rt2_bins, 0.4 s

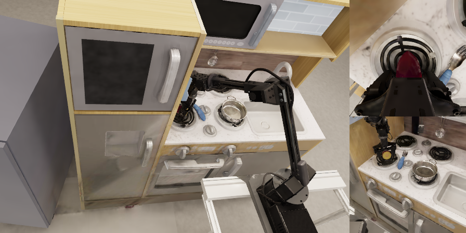R 355 185 38, -2 -1 -100, 75 -67 -1, 50. Camera -188 505 767, 56 -29 -78, -19 -96 22

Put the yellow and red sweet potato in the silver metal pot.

0 127 127 128 127 132 130 215
